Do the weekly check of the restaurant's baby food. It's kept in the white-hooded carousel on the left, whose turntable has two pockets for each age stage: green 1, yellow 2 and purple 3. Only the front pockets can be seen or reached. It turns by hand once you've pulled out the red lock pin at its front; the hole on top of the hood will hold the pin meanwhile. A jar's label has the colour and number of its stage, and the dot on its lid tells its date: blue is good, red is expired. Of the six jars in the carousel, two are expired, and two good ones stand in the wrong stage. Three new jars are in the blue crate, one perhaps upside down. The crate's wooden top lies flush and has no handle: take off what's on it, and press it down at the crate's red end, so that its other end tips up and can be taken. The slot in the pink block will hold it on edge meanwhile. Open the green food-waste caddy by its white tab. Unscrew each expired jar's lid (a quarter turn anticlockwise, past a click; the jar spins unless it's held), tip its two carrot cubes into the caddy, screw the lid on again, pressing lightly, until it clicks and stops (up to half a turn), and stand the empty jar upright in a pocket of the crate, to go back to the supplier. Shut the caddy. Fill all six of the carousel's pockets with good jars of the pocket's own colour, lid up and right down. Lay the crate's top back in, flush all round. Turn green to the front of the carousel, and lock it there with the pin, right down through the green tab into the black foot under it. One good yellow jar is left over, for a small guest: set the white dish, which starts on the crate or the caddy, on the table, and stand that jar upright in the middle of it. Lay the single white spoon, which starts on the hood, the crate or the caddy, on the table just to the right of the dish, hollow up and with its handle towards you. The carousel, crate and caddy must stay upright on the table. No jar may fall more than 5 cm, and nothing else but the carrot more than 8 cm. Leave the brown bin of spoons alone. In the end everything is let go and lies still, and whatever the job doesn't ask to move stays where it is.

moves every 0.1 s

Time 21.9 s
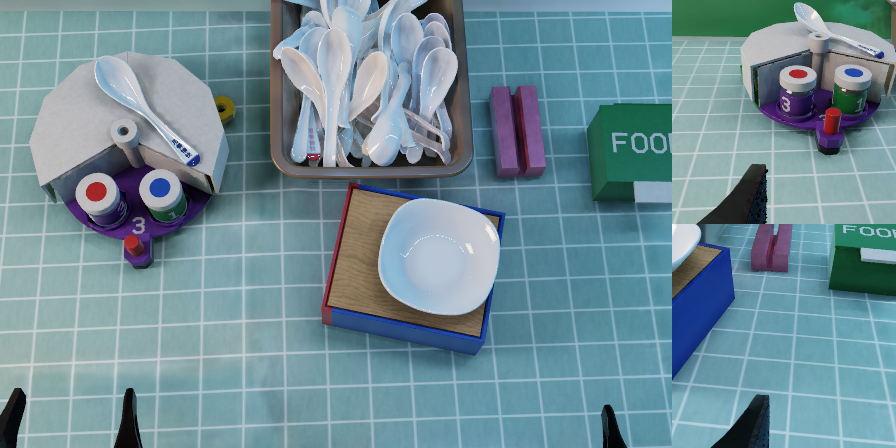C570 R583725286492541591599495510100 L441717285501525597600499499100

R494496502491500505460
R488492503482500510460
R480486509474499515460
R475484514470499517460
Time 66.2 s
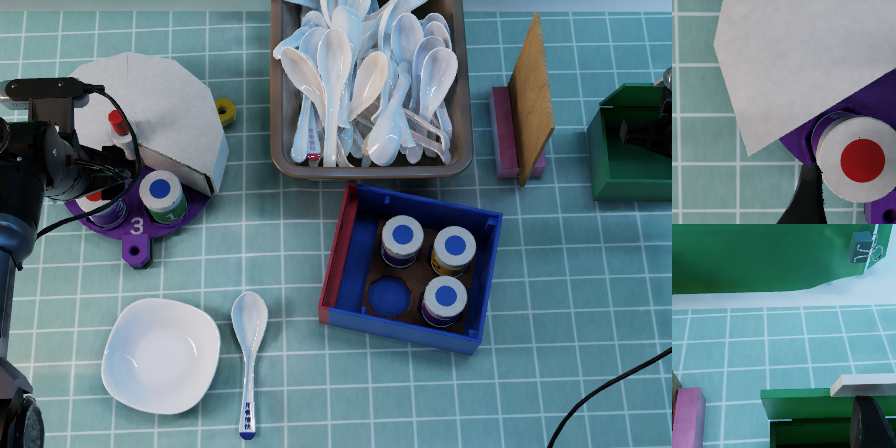C570 R594716370506557582600497495017 L435728345499595530600500504059

R501494540492499501500
R500498529494499501500
R499500520496499500500
R499500509
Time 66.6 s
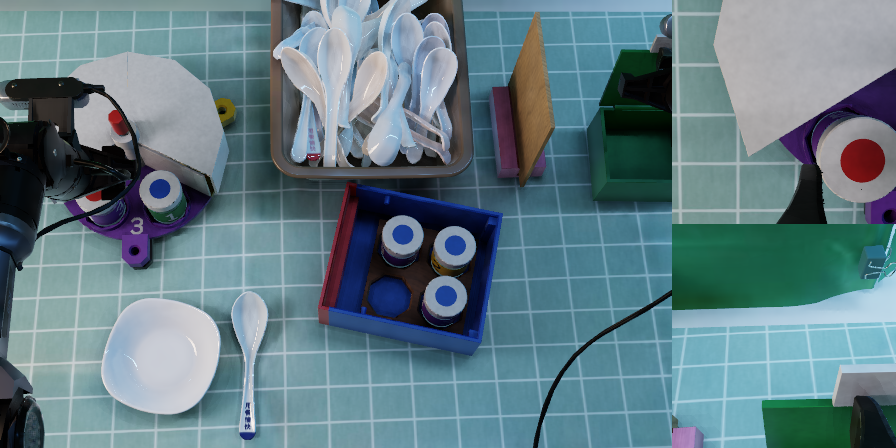C570 R594716380505561579600498495017 L435728345499595530600500504059

R499498504
R499497501
R499496500
R500496500
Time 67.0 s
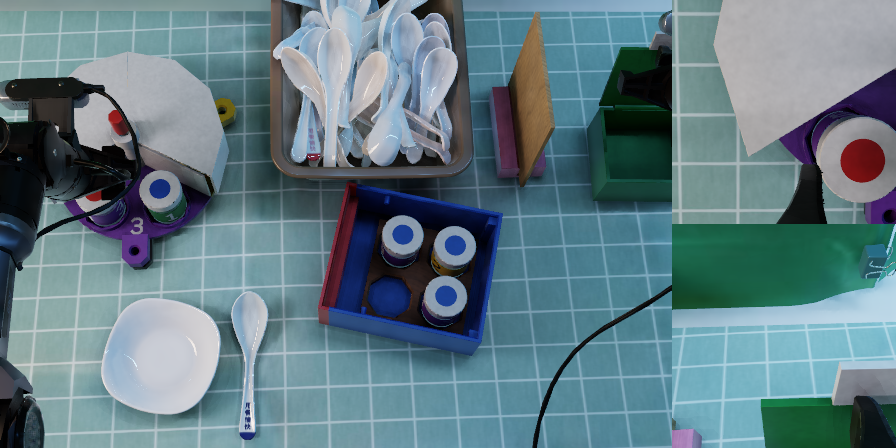C570 R594716380505562579600498495017 L435728345499595530600500504059

R500496500
R500496500
R500498500
hold
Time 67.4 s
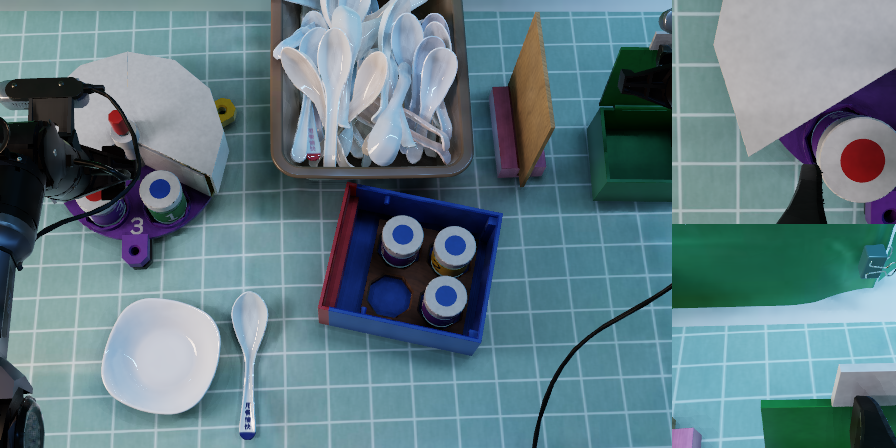C570 R594716380505562578600497496017 L435728345499595530600500504059

hold
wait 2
L499511500
L499521501
L498528502
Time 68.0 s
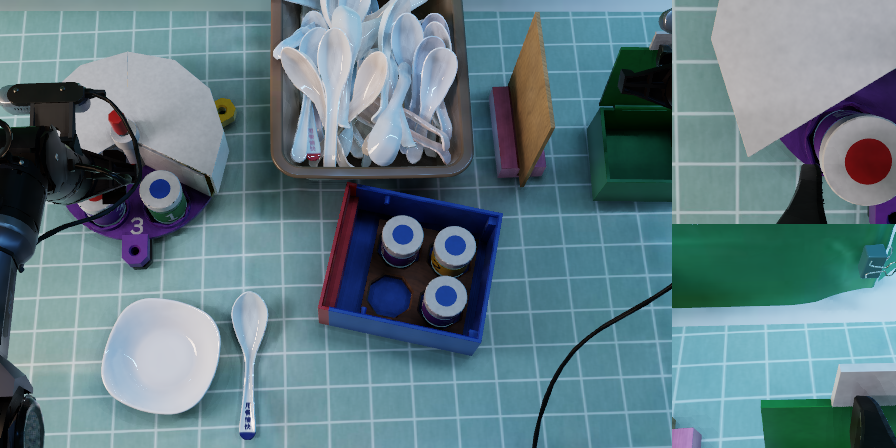C570 R594716380505562578600497496017 L435731345499595530600500504059

L499531502
L499528502
L500523502
L500514503
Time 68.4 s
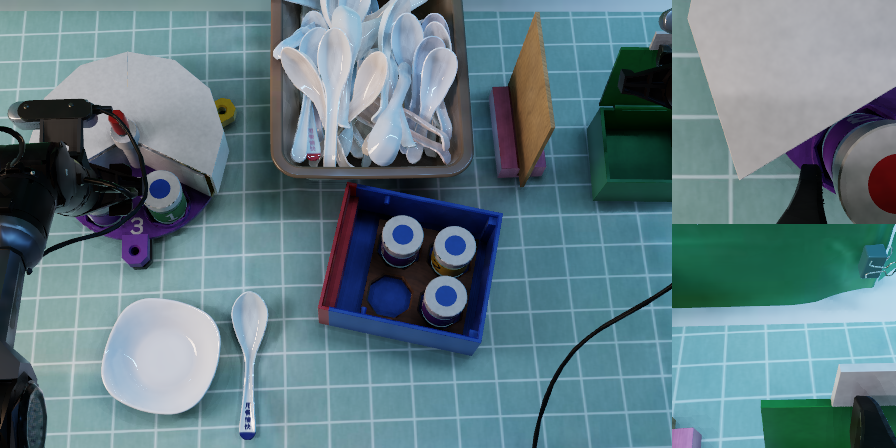C570 R594716380505562578600497496017 L435739345499596529600500504059

L500508503
L500504502
L500504501
L500504501
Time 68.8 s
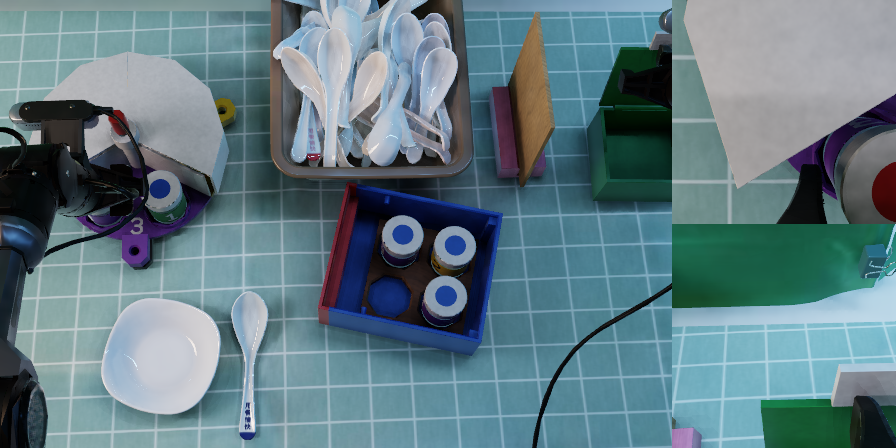C570 R594716380505562578600497496017 L435740345499595530600500504059

L500504501
L500503501500500500460
L500502500500500500460
L500501500500500500460
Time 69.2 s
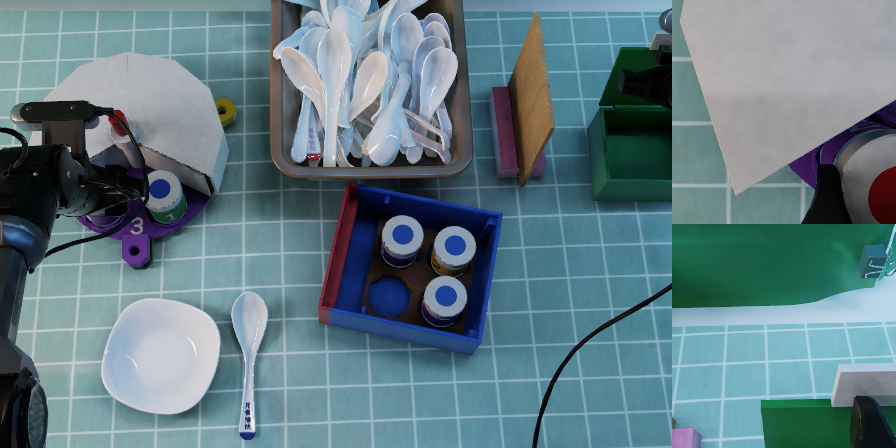C570 R594716380505562578600497496017 L435741345499595530600500504046

L500501500500500500460
L500500499500500500460
L501480498
L501460497
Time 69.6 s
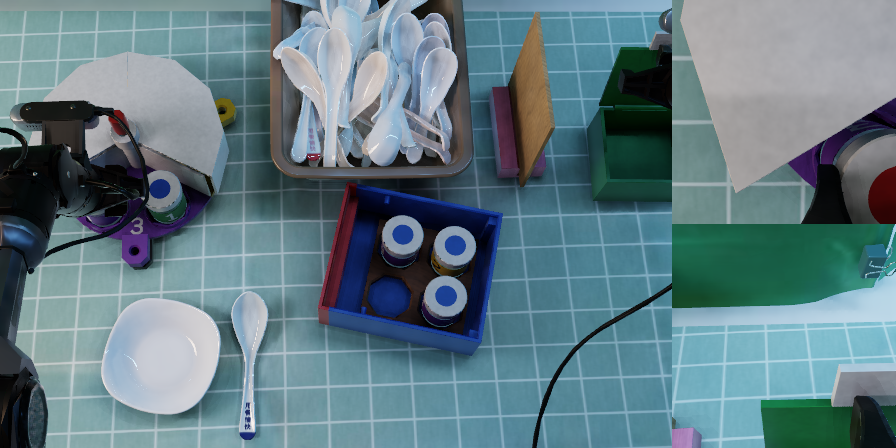C570 R594716380505562578600497496017 L435739345499596530600500504046

R495500480500499500540 L514441486503507497490
R490500461501498499540 L526428476508513495490
R471500448505491495539 L538429466514520494490
R454498445510484491519 L545436458516524493490
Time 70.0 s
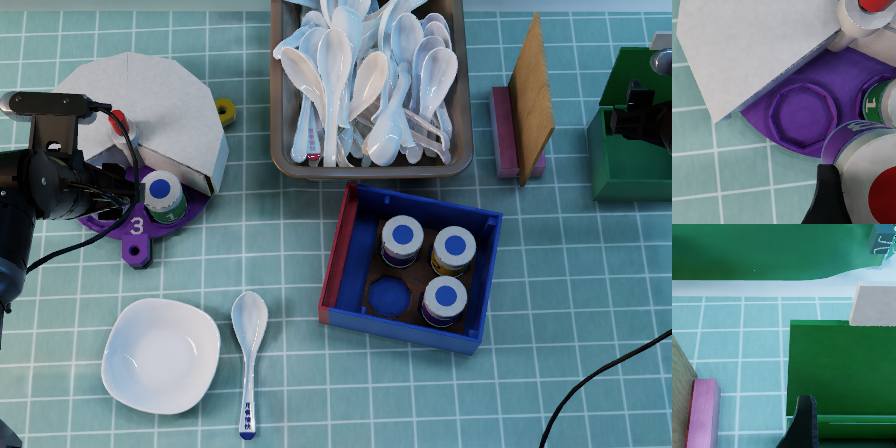C570 R588715367502561579600495501067 L442719337509592538599495490046

R441496446514478487507 L550441454518527494490
R437494447516475486500 L551442455521527494490
R437493447518474487500 L553445458522528494490
R438493447519474490500 L554448461522528494490
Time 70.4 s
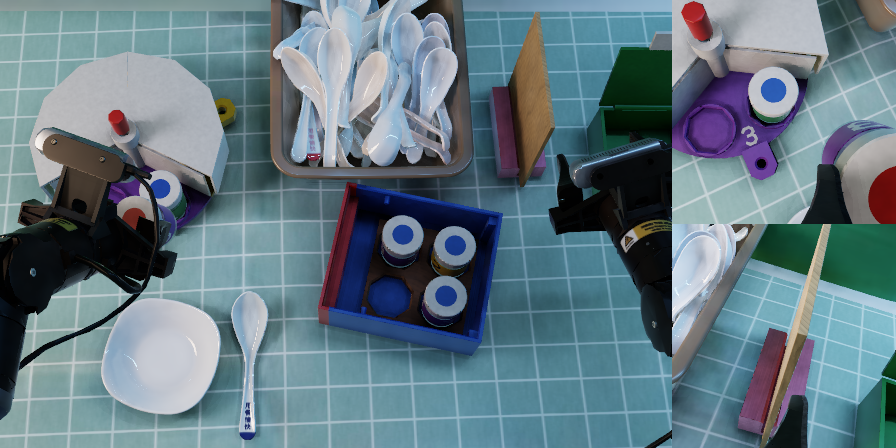C570 R567714347485547587594480527070 L458701322528581551591494459046

R437492446520473492500 L559460470518529494490
R436492445520471493500 L562471476515530495490
R436491445520470495500 L569489486509531495490
R436492444520469497500 L574500492505532495490
